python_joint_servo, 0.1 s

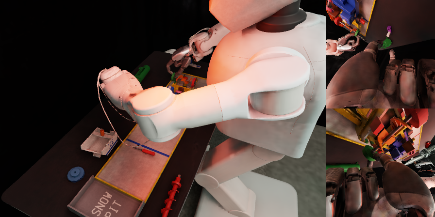R joints 41 -74 21 104 -97 -9 -5, 403 -264 93, 9 40 -91, -99 15 -4, 9, tips -47 -84 192, -45 -101 194, -28 -77 96, -8 -81 90, 9 -89 81. L joints 83 -26 -5 64 -83 9 3, 558 -25 144, -11 -48 -87, 97 -23 1, 31, tips -54 73 195, -52 113 196, -29 79 95, -10 81 92, 9 87 82. Camera 94 682 765, 27 -68 -68, -93 -36 0
right.servo_j([0.724, -1.290, 0.375, 1.816, -1.691, -0.154, -0.091])
right.gripper.move(0.009)
right.move_thumb(-0.047, -0.084, 0.192)
right.move_index(-0.045, -0.101, 0.194)
right.move_middle(-0.028, -0.077, 0.096)
right.move_ring(-0.008, -0.081, 0.090)
right.move_little(0.009, -0.089, 0.081)
left.servo_j([1.454, -0.445, -0.081, 1.112, -1.448, 0.150, 0.061])
left.gripper.move(0.031)
left.move_thumb(-0.054, 0.073, 0.195)
left.move_index(-0.052, 0.113, 0.196)
left.move_middle(-0.029, 0.079, 0.095)
left.move_ring(-0.010, 0.081, 0.092)
left.move_little(0.009, 0.087, 0.082)

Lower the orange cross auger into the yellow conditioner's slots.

right.servo_j([0.721, -1.281, 0.372, 1.806, -1.695, -0.160, -0.089])
right.gripper.move(0.000)
right.move_index(-0.045, -0.101, 0.193)
left.gripper.move(0.034)
left.move_index(-0.052, 0.112, 0.195)
left.move_little(0.009, 0.088, 0.082)
